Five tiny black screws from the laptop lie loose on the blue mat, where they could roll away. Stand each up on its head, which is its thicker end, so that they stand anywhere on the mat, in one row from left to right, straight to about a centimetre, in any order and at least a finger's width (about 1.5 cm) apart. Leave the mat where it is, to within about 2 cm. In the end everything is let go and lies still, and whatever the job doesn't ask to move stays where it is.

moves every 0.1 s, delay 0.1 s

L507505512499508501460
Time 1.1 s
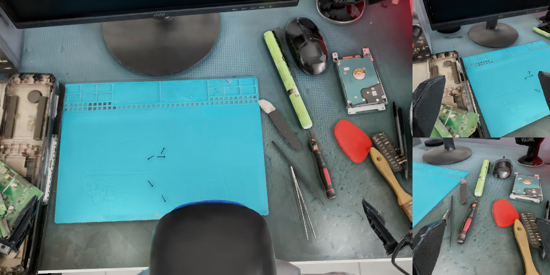C571 R569690292457526586590503544083e559697228 L432670287533525591594497467082e433690229

L514510524498515501460
L524517539497525502460
L531523547497530503472
L536526548496532504485e487490528
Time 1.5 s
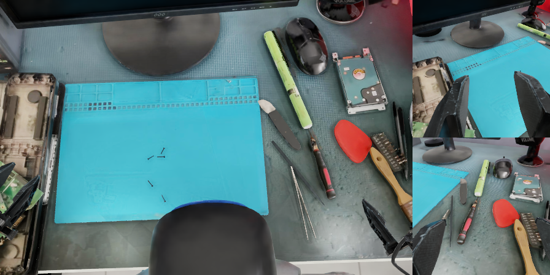C571 R569690292457526586590503544083e559697228 L438673296551527582586496448033e431689234

L537528544496532504495e487487530
L537527536497530503500
L536525530498528502500
L532524520498525504500
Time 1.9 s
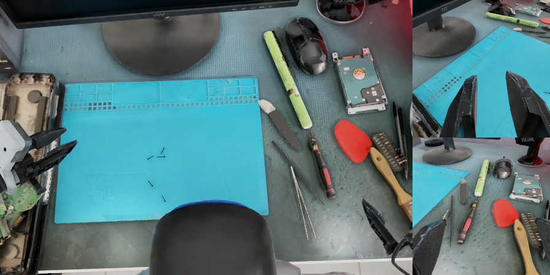C571 R569690292457526586590503544083e559697228 L451682311575532558562497421023e428686245

L528523514499523505500
L525520507500521504500e499492521
L522518503501520504500e499492518
L520514498501519503500
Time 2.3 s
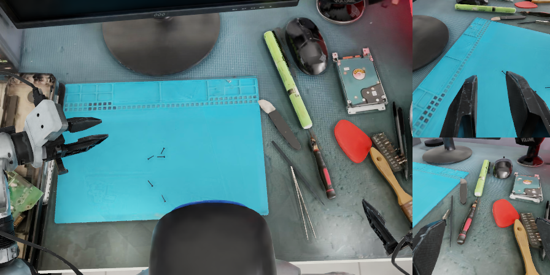C571 R569690292457526586590503544083e559697228 L461691316586538535539498408023e428685256

L520511496503519502500
L517510493503517502500
L515510492504517503500e501496510
L513508490504517503500e499493509
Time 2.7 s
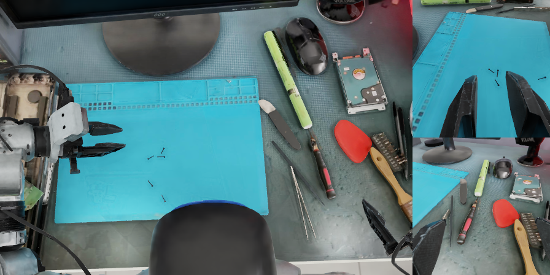C571 R569690292457526586590503544083e559697228 L467697314590540516518498402023e429685260

L513507489504518502500
L513506488503518501500
L510505488504518502500
L507506487503519503500
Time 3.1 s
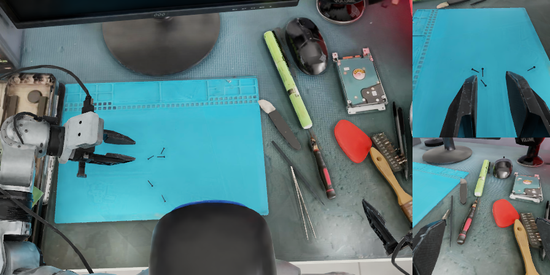C571 R569690292457526586590503544083e559697228 L471702309590543498498500400023e430683263

L506505486502520502500
L504507486501519501500
L501509486499517501500
L499510488499514501500
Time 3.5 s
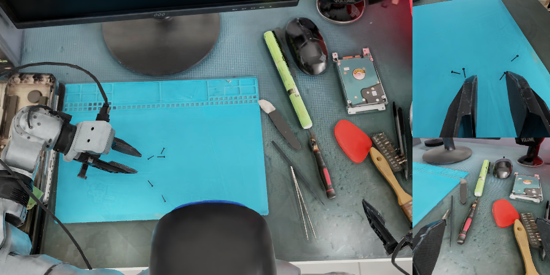C571 R569690292457526586590503544083e559697228 L472705305585548478475501403023e429675269

L497510490498511501500
L497508493498507500500
L497505497499504499500
hold
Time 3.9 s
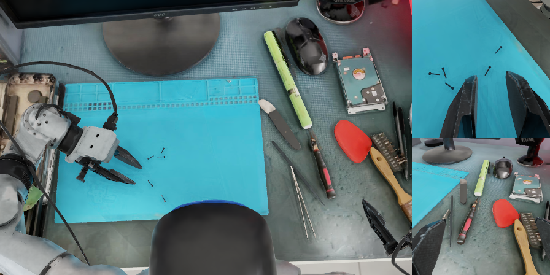C571 R569690292457526586590503544083e559697228 L471709301580550465461497408023e431669275

L501497502
L501495504
L502493506503500498500
L503493507503500498500
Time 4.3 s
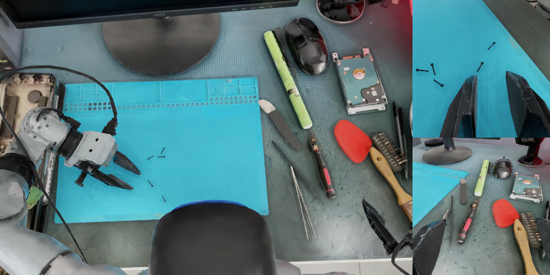C571 R569690292457526586590503544083e559697228 L471710299579549463460495408023e432668276

L503493507503500499500
L503493506503500499500
L502492506503500499500
L502493506503500498500
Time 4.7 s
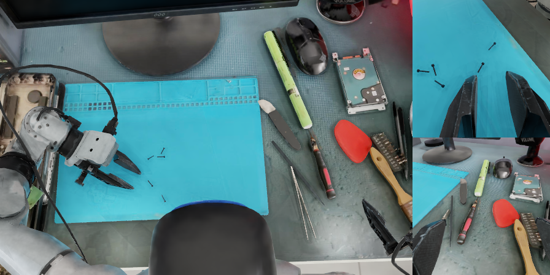C571 R569690292457526586590503544083e559697228 L471710299579549463460495408023e432668277

L502493506503500499500
L503493507504499498500
L502492507504499498500
L502492507503499498500
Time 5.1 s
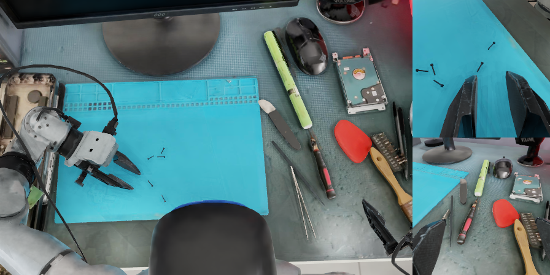C571 R569690292457526586590503544083e559697228 L471710299579549463460495409023e432667277

L502493506503500498500
L503493506503500498500
L506495506503500498500
L509496506503499498500
L512499505504500498500
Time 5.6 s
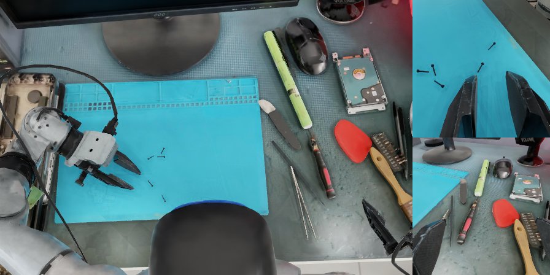C571 R569690292457526586590503544083e559697228 L471710299579549464460496408023e432668277

L514502503503500499500
L513504503503500499500
L511504503503501499500
L508504504503501499500
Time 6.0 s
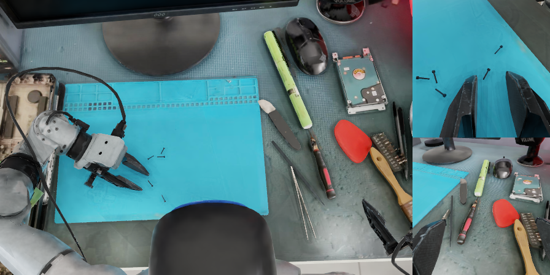C571 R569690292457526586590503544083e559697228 L474713299580549464461497408023e433668277

L505503505503501499500
L503500506503500499500
L502500506
L502500506502498500478
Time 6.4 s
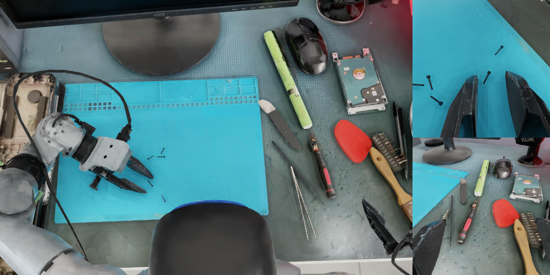C571 R569690292457526586590503544083e559697228 L476714298579549463458499409022e433670278

L502499506501498500478
L501499504501499500490
L501498504
L501498504
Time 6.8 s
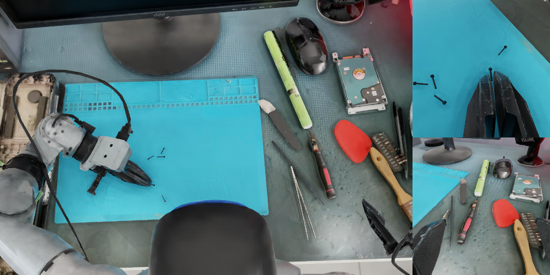C571 R569690292457526586590503544083e559697228 L476714299580548465460500408001e433670278

L502498504
L501492504
L501487504
L505477509505500506500e497473501
L510470514509500510500e497463501
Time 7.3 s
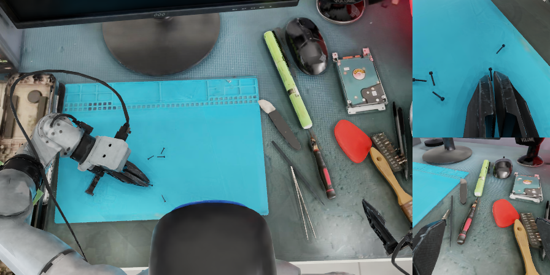C571 R569690292457526586590503544083e559697228 L475713299579550465461499408001e433667277

L510472517512501520500
L508478518512501526500
L501483522514503532500
L495487524514504533500
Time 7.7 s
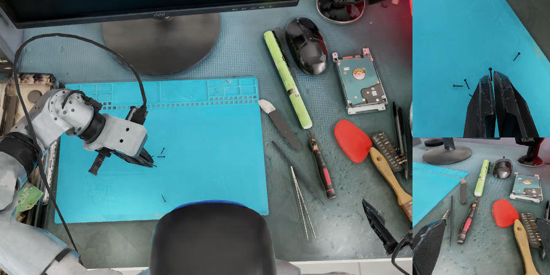C571 R569690292457526586590503544083e559697228 L478704306564572473459503409001e433654278

L490491527515505534500
L487490529516506534500
L484491529517507533500
L482491529517508533500
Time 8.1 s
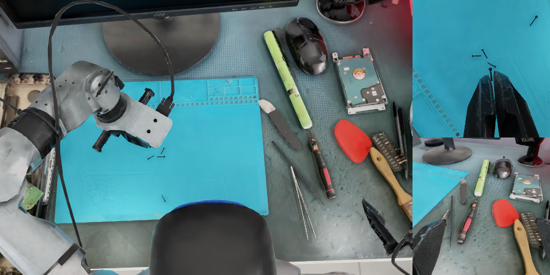C571 R569690292457526586590503544083e559697228 L475702314529595485451501413001e439645282

L481494528519508532500
L480495527520509532500e515490507
L479498523522509531500e510493504
L480499521524510530500
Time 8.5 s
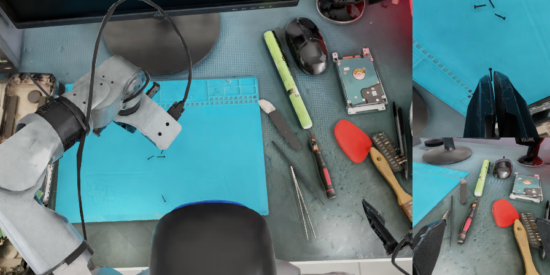C571 R569690292457526586590503544083e559697228 L467702321490599502443496418001e445640285

L483501517524510526500
L484502514522509523500
L489501511518507517500
L493499510515506512500
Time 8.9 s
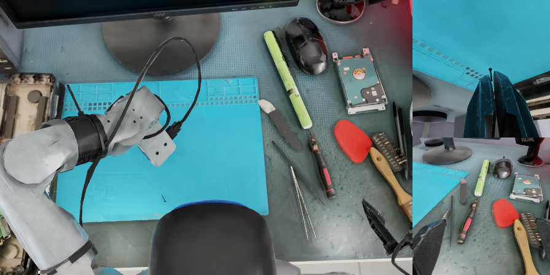C571 R569690292457526586590503544083e559697228 L461706324463589526435495424001e448640287

L497497508511504507500
L499496507508503504500
L502494507506502502500
L503493507505502501500
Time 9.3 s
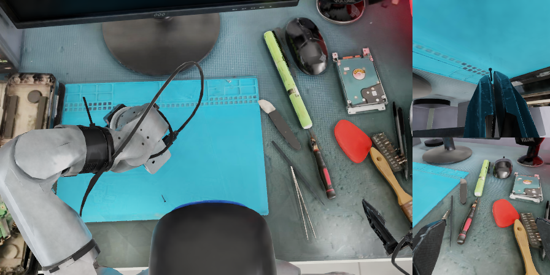C571 R569690292457526586590503544083e559697228 L458708325457583535433496426001e449641288

L504493507504502500500
L504493507503502500500
L504492507503502500500
L504492507503502500500
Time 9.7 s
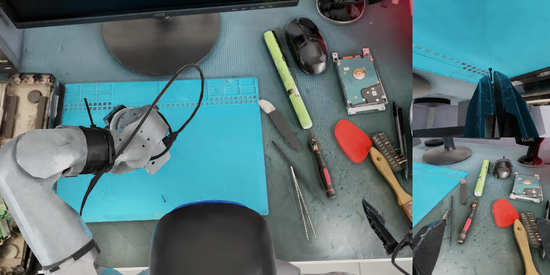C571 R569690292457526586590503544083e559697228 L458708325456583536433496426001e449641288

L504492507504501500500
L504492507504501500500
L504492507504501500500
L504492507503502500500
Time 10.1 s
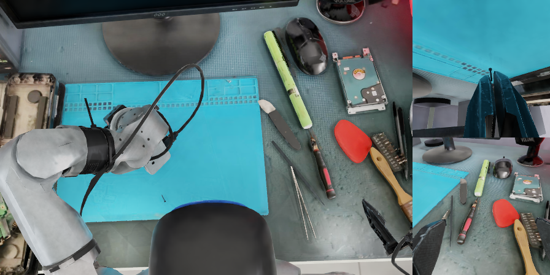C571 R569690292457526586590503544083e559697228 L458708325456582536433497426001e450641288

L504492507503502500500
L504493507503502500500
L504492507504501500500
L504492508504501500500
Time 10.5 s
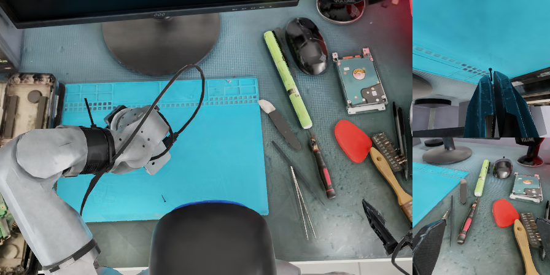C571 R569690292457526586590503544083e559697228 L458708325457583536432496427001e450641288

L504494509504501500500
L504497510504501500500
L504499511504501500500
L505500512504502499500
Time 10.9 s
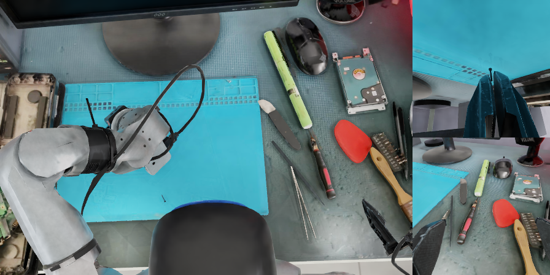C571 R569690292457526586590503544083e559697228 L458709325456583535433496426001e450642289

L504500511504502499500
L504500510504502500500
L505499509504501500500
L504498509504501500500
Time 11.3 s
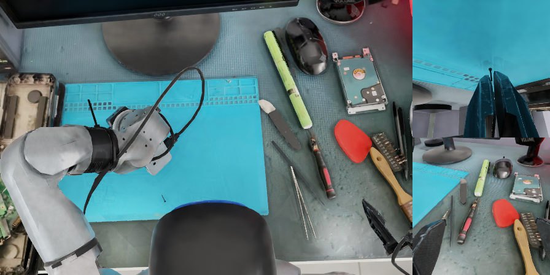C571 R569690292457526586590503544083e559697228 L459712326457583535432496427001e450644290

L503495509505501500500
L504494508504501500500
L504493508504502500517
L504493507503502500517
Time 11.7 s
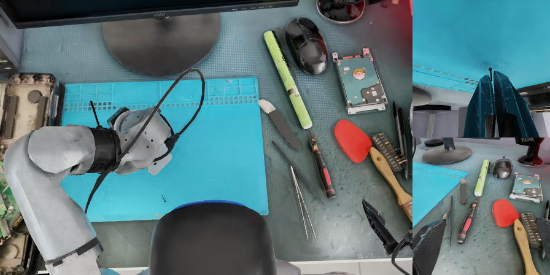C571 R569690292457526586590503544083e559697228 L458713326456582536433496426003e451645290

L504493507503502500512
L504493507504501500500
L504492508504501499500
L504492508504501499500
